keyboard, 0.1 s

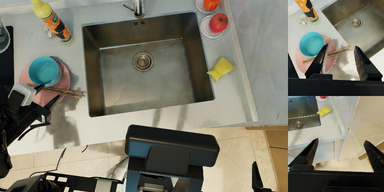R 355 541 -107, 13 41 90, 99 -1 -14, 93. L -284 546 109, 33 58 75, 88 11 -47, 49. Camera 716, 0 98 18, 100 0 0

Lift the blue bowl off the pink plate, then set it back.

L> a10 f14 w14 e2 x13
